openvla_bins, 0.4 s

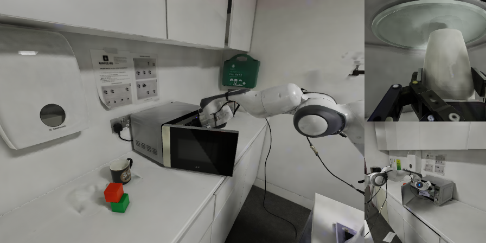R -24 64 989, -86 37 35, -23 34 -91, 67. Camera 549, 0 -93 -36

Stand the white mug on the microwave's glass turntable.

125 134 131 128 128 128 80
